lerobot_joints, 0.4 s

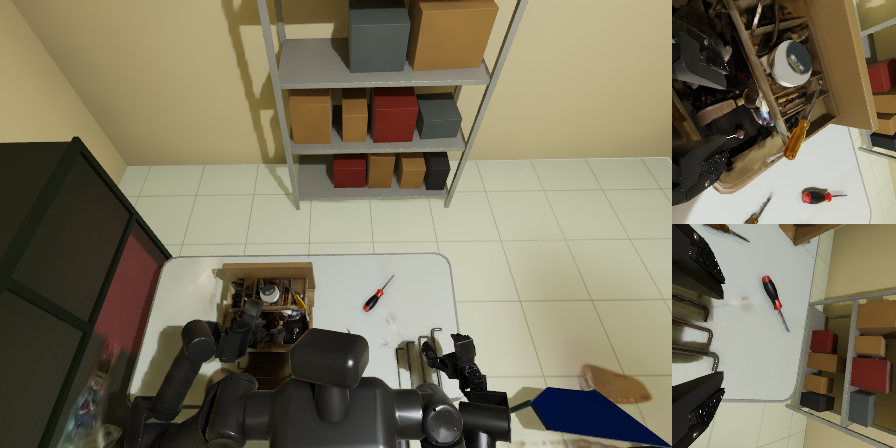R joints 57 -8 -47 -161 -29 48 30, 267 -335 189, 79 20 -58, 25 -97 1, 82. L joints 15 49 22 -144 103 78 40, 319 225 155, 50 -29 -81, -42 -90 7, 57. Camera -112 -24 1392, 57 2 -82, 0 -100 -2
{"right_j1.pos": 56.7, "right_j2.pos": -8.5, "right_j3.pos": -47.2, "right_j4.pos": -161.1, "right_j5.pos": -28.6, "right_j6.pos": 47.6, "right_j7.pos": 29.6, "right_grip.pos": 100, "left_j1.pos": 15.3, "left_j2.pos": 49.2, "left_j3.pos": 21.5, "left_j4.pos": -143.5, "left_j5.pos": 102.6, "left_j6.pos": 78.2, "left_j7.pos": 40.4, "left_grip.pos": 69}

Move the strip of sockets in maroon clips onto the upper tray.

{"right_j1.pos": 56.7, "right_j2.pos": -8.5, "right_j3.pos": -47.2, "right_j4.pos": -161.1, "right_j5.pos": -28.6, "right_j6.pos": 47.6, "right_j7.pos": 29.6, "right_grip.pos": 100, "left_j1.pos": 4.7, "left_j2.pos": 60.2, "left_j3.pos": 4.9, "left_j4.pos": -138.2, "left_j5.pos": 109.8, "left_j6.pos": 69.4, "left_j7.pos": 45.5, "left_grip.pos": 60}
